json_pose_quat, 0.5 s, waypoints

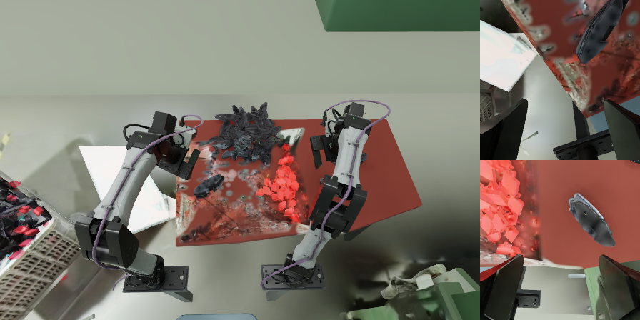R 342 -370 180, 28 1 -96, 9 -100 2, 87. L 312 155 200, 37 -18 -91, -47 -88 -1, 87. Camera -141 -41 969, 54 -2 -84, -2 -100 1
{"right": {"position": [0.342, -0.370, 0.180], "rotation": [0.001, 0.988, 0.048, 0.143], "gripper": 0.087}, "left": {"position": [0.312, 0.155, 0.200], "rotation": [0.045, 0.948, -0.236, 0.208], "gripper": 0.087}}

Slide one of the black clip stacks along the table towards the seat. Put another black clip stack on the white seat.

{"right": {"position": [0.394, -0.436, 0.098], "rotation": [-0.009, 0.991, 0.093, 0.097]}, "left": {"position": [0.347, 0.056, 0.110], "rotation": [0.089, 0.874, -0.442, 0.182]}}
